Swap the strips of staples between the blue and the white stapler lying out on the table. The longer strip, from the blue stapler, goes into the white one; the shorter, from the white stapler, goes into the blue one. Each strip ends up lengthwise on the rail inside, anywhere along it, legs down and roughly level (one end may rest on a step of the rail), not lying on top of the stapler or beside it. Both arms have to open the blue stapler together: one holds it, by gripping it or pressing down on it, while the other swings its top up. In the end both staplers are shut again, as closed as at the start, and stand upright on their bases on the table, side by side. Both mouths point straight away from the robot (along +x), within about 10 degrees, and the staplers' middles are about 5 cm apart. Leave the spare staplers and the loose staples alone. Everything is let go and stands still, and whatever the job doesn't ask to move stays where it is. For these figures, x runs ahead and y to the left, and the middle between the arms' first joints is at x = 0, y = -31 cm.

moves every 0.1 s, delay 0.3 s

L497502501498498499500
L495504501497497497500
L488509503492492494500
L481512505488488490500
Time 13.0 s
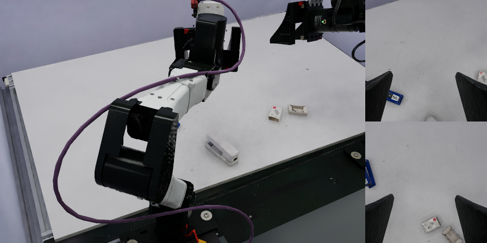C542 R570632479432537564573525563092 L519630453506524597600497495091

L471516508483482486493
L465514510482478482493
L464513510481476480491
L465517508479476479500
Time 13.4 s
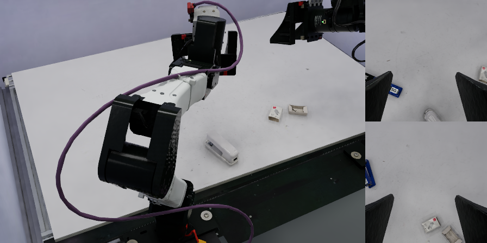C542 R570632479432537564573525563092 L515637453500536593600492503089

L466519507478476478494
L467521506477476478500
L468521505477476478494
L469521504477476478495
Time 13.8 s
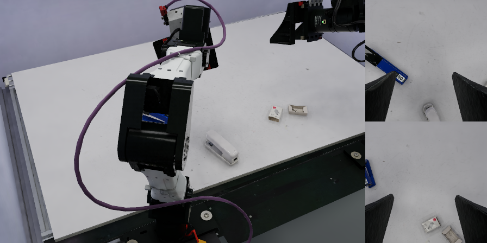C542 R570632479432537564573525563092 L503644457485556582593480531080

L469521503477476478493
L470521502477476479495
L470521501477476479494
L471521500476476479500
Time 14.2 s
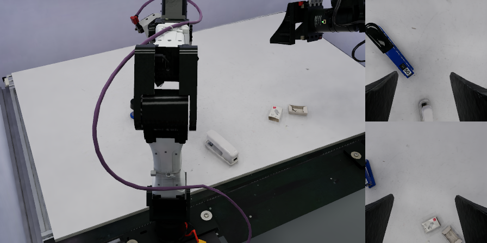C542 R570632479432537564573525563092 L493652460481577561577474558073

L472520499477477479494
L474520498477477480500
L481520495479481483495
L486519493481484485500
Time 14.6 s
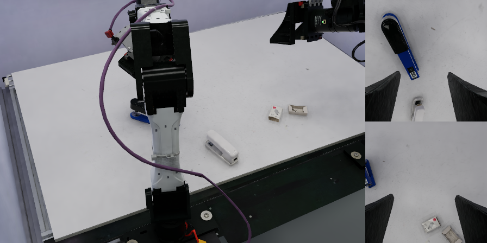C542 R570632479432537564573525563092 L482661463484591537556477580067

L493518491484489489500
L497516491487493492500
L499508492492495495500
L499500494496497497500
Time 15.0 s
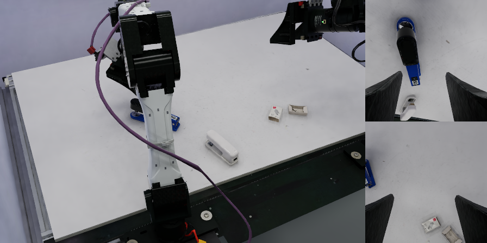C542 R570632479432537564573525563092 L476668464492598519541486590062

L498494496498497498500
L497493497499497498500
L497493497499498498500
L496493498
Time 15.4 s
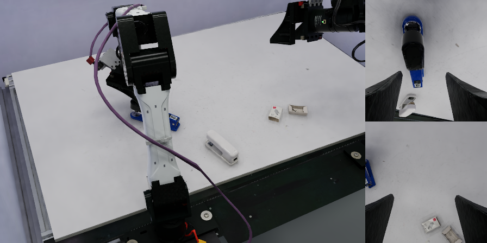C542 R570632479432537564573525563092 L477673462495599511538491592062

L496493498
L496493498
L495493498
L495493498
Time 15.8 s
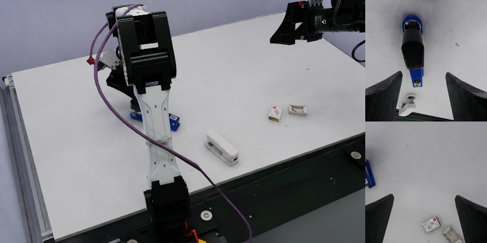C542 R570632479432537564573525563092 L477673462496599511537491592062

L496495498
L497497498
L498497498
L498497498
L498497498
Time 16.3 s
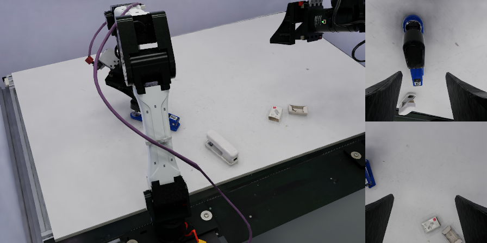C542 R570632479432537564573525563092 L476672462496599511537491593062

L498497498
L498497498
L498497499
L498497499
L499499500
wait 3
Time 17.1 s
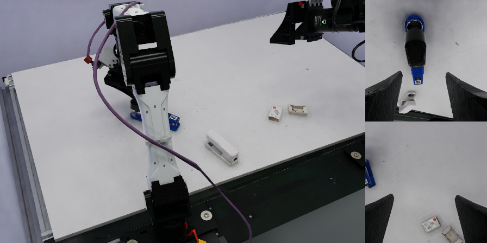C542 R570632479432537564573525563092 L476671462497599511536491593062

L500502500
L500504500499500500500
L500510499497500500500
L501515498495501499500
L501521496494502499500
L502523495493503499500
L502523495493503499493
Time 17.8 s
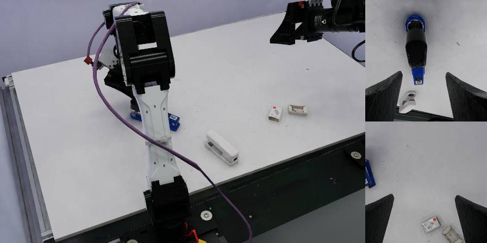C542 R570632479432537564573525563092 L476673461497600509536493593062

L502522494493503499493
L502520494494503499491
L502517495495503499500
R496501499503499499500 L501510496497503499485
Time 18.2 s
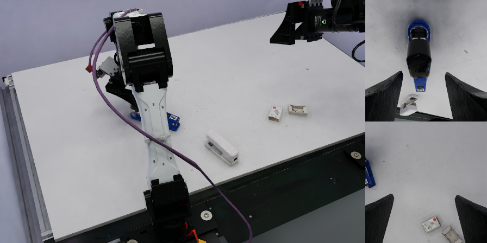C542 R570632479432537564573525563092 L476679460499600503536498593058

R492503498506497498500 L501507497498503500488
R482506496514493496493 L501504498499503500460
R472507495522490495493 L501502498499503500460
R462507494531487494488 L501502498499503500468
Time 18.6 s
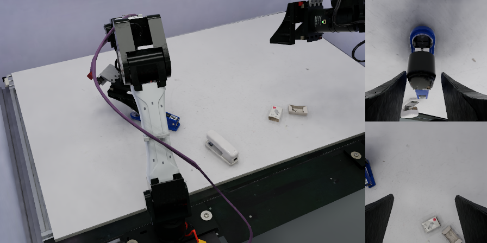C542 R569633479432537563573524564092 L477683459501600498536502593041

R456503495538485494493 L501502498499503500471
R452498497543484495488 L500497499501503501471
R451493497545483497493 L500492500502503501471
R450488497547483498488 L500477501506503503490
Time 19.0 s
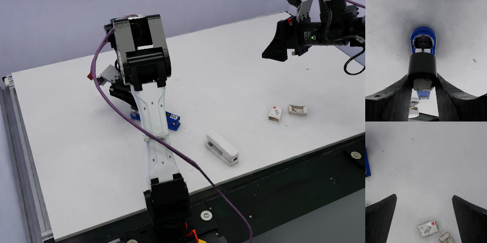C542 R562641475427534559565508576081 L477683459501600498536502593030

R450486495547482499493 L500463503511503504490
R449484494547482500488 L500448504515506505490
R449484491546480500493 L501435504518509506490
R448485488546479500488 L504436500517516505490
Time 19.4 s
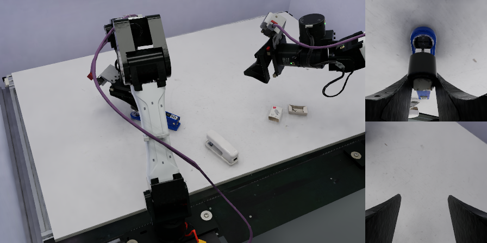C542 R545650471417522551542467584066 L477683459501600498536501593030

R447485485546477500493 L507445496513522504490
R445482483546476500488 L510460492508529502490
R442477482545475501493 L514468491505534501490
R440474480545475502488 L516470491504538500490
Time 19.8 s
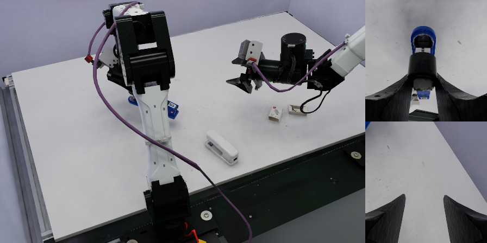C542 R533658469409516539520434572053 L476668461496599513544490589030

R441478479545475501493 L518469490504540500490
R442485478545475499488 L518469490505540500490
R444491477544475498493 L519472489504540499490
R449493478541476498490 L519474489503537499490
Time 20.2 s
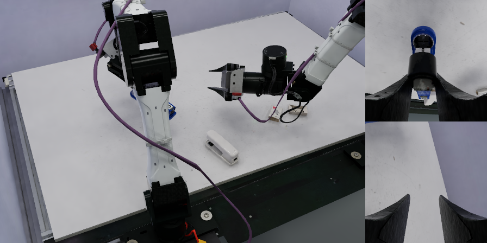C542 R517660466403511522500411545040 L477664458501599513567490573030

R454497478537478497495 L519475491504535499490
R464501481529482497494 L520480495503528499490
R472505484523486497500 L520486496502522499490
R482503487515491498500 L516488497502515499490
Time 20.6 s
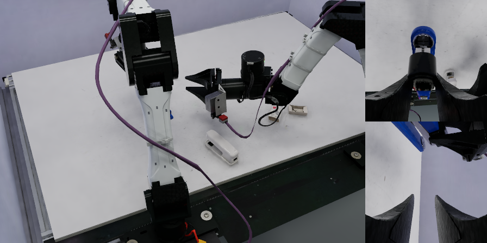C542 R503662462401511504489401508029 L481660456506599511587489548030

R488499490509494499500 L512489498503510499490
R492494492505496501500 L508490499503507498490
R492490493503496502500 L507490499503505499490
R492489494502497503500 L507490499503505499490
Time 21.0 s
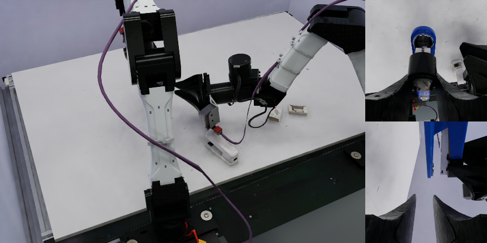C542 R498665460401516497484402490026 L484659455508599510593489534030

R492490494501497503500 L507490500503504499490
R492490495501498503500 L507490500503504499490
R492490495501498503500 L507491500503504499490
R492490495501498503500 L507490500503504499490
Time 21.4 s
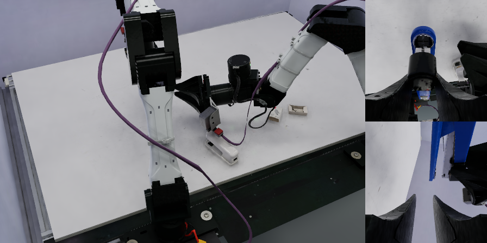C542 R498666459401516496484402488026 L484659455508599510594489533030

R492490495501498503500 L507490500503504499490
R492490495501498503500 L507490499503504499490
R493491495501498502500 L507490500503504499490
R495495496 L507491500503504499490
R498499498 L507490500503504499490
L507490500503504499490
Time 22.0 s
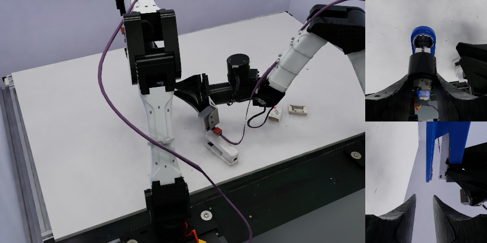C542 R496664459401515496486402488026 L484659455508599510594489533030

L507490500503504499490
L507490500503503499490
L507490500503503499490
L506491500503503499490
L506491500503503499490
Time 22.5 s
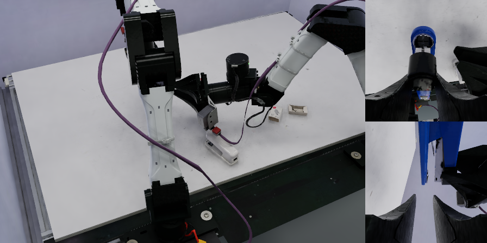C542 R496663458401514495487402487026 L484659455508599510594489533030

L506491500503503499490
L506491500503503499490
L506491500503503499490
L505491500503502499490
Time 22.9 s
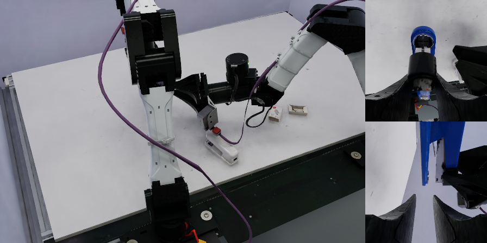C542 R496663458401515494486402487026 L485659455509599510594489532030

L504491500502502500490
L504491500
L503491500
L503492500
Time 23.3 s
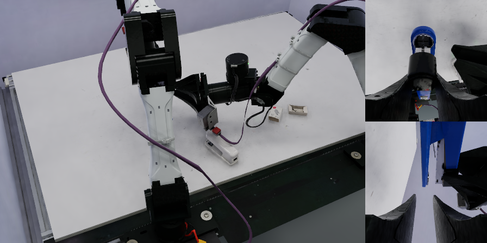C542 R496663458401515494486402487026 L485659455510599510594488531030

L503493500
L503493500
L505493500502502500490
L507493500502503500490
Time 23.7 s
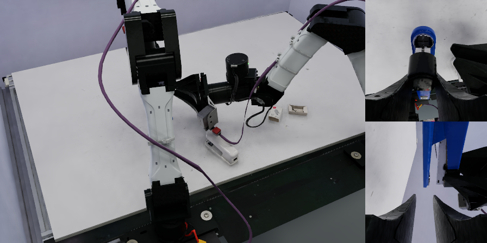C542 R496663458401515494486402487026 L485658455510599510594488531030

L511493501502504500490
L515493501502505500490
L519493502503506500490
L521493502503507500490
L518493501503506500490
L516493501503505500490
L512493501503504500490
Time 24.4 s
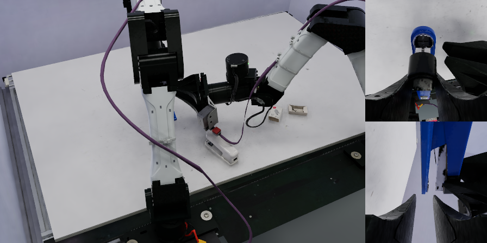C542 R496663458401515494486402487026 L490658455510599509596488526030

L509493500503503500490
L507493500503502499490
L506493500503502499490
R500498500500500500492 L506493500503502499490
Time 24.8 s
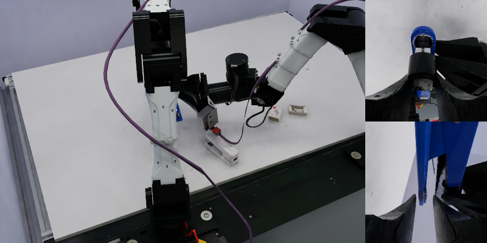C542 R496663458401515494486402487026 L494658455510599509597488522030

R500496499500500500492 L506493500502502499490
R500496499500500500476 L506493500
R500496499500500500481 L506493500
R500494500500500501489 L504493500
R499493499500500502491 L504494501
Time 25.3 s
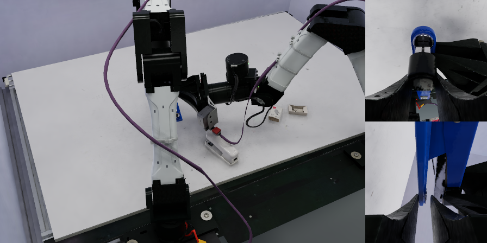C542 R496663458401515494486402487015 L494658455510599508597488521030

R499493499500500502491 L504494501
R500493500500500502491 L504494501
R500493499 L504494501
R499493499 L504494501
R499494500 L504490500507500501490
R500493499 L503486499512499502490
R500494499 L503479495522498503490
R500497499 L503475492530496504490
L503473488537495506490
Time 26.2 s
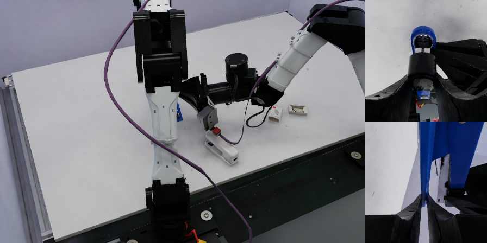C542 R496663458401515494486402487010 L494657455510599510597488521030

L504472489540494506490
R502503504 L505476488542494506490
R503505506499502497491 L507478489542495506490
R503506507499502497491 L508482490542496506490
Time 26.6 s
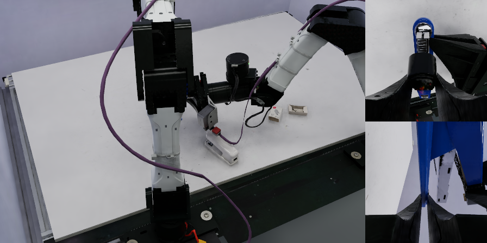C542 R495661456401512492489402486010 L493649450502592539597489521029

R503506508499503497491 L508485490541496506490
R503505509499503497491 L508489492537497505490
R503505510499504497491 L507492493534497505490
R503506510495504496491 L506493501525498503490
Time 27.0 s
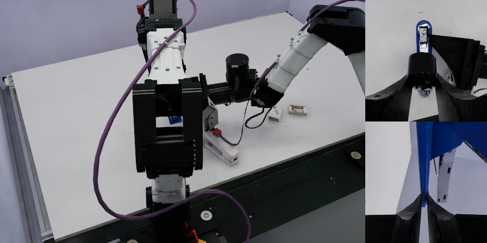C542 R494661454401511490490402486009 L494640441489563577597489523029

R503506510491504496491 L505493507518499502490
R502507511481505494491 L502488517508500501490
R502510512472506493491 L500481523503500500490
R501510512464506491491 L498476530499500499490
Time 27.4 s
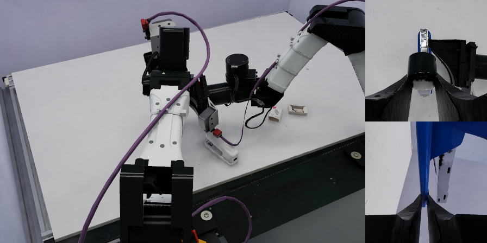C542 R494661454401512489490402486010 L495637435484541590597489523029

R500507512460507492491 L497470535498500499490
R500506512457507491491 L497469538498501499490
R501506510455507491491 L496471539498501499490
R501506508454506491491 L495472541498501498490
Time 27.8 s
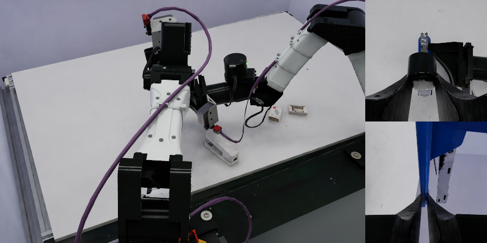C542 R494665455402515488483402510010 L494635438482546587597491524029

R501506508454506491491 L495475545497501498490
R502507508454506490491 L495480548497501498490
R502509508453506490491 L495484550497501498490
R502510506453506490491 L494489551497500498490
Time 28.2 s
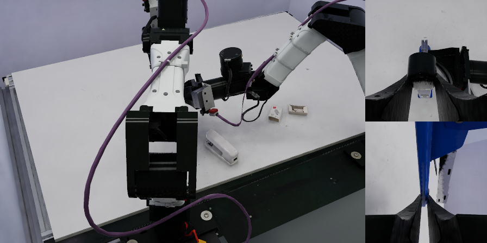C542 R493666456403517486478412541010 L492629445482553583597495525029

R501511505453506490491 L493493553496500498490
R500512504453505490491 L492499554495500498490
R498514502452505491491 L491505554495500498490
R498515501453504491491 L491510553495500498490
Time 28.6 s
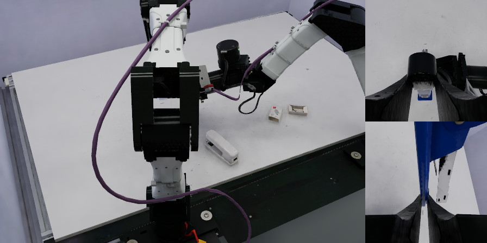C542 R493668458403519483475439575010 L491624458483561577597498524029

R499515500455504491491 L492513551495500498490
R499512500457503492491 L493515549495500498490
R499510501459504492491 L493516547496500498490
R499510501462503493491 L494518544496500498490
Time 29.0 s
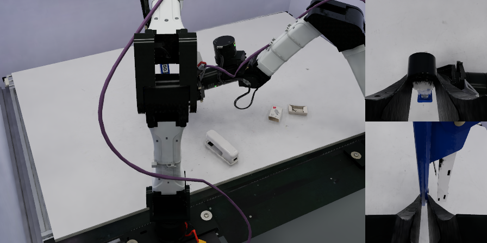C542 R492670460404519480475469592010 L489626470483567572597500523029

R499509500464503494491 L494519541497500497490
R499508500467503494491 L494520537497500497490
R499508500469503495491 L495520535498500497490
R499506501471503495491 L495519533499499497490
